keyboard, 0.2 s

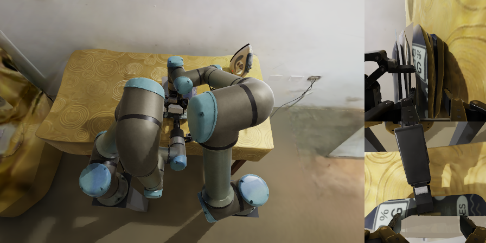R -40 911 582, -3 96 -26, -99 1 15, 87. L -36 927 548, -5 31 95, -3 95 -31, 44. Camera 974, 0 87 49, 100 0 0

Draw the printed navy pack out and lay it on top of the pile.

L> f1 w3 x1
